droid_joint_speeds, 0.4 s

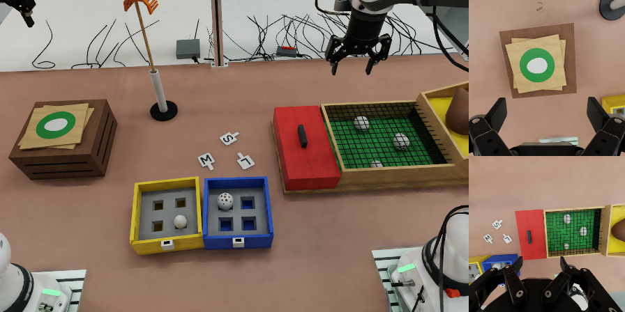R joints 13 -12 9 -120 1 104 26, 443 -345 357, -5 -3 -100, -9 -100 3, 87. L joints 1 -2 -3 -94 1 93 5, 547 508 470, 1 2 -100, -12 -99 -2, 88. Camera -195 7 869, 60 -4 -80, -7 -100 0

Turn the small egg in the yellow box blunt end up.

[0.23, 0.02, 0.35, -0.13, 0.17, 0.16, 0.61, 0.01, 0.00, 0.00, 0.00, 0.00, 0.00, 0.00, 0.00, 0.00]
